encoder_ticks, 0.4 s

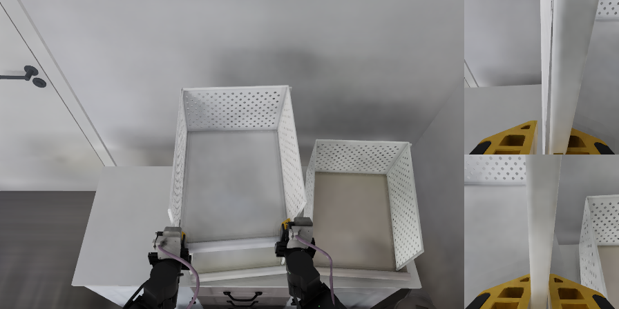R joints 34 70 48 10 33 10, 373 -136 327, 98 2 -19, 1 -100 -5, 6. L joints -32 58 46 -4 -32 -5, 336 176 341, 97 2 -22, 1 -100 -6, 6. Camera 18 -5 1155, 58 3 -82, 2 -100 -3
2433,2846,2591,2157,2418,2157,6,1686,2711,2576,2003,1688,1988,6

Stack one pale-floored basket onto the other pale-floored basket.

2428,2867,2549,2195,2408,2156,0,1691,2723,2523,2044,1692,1970,0
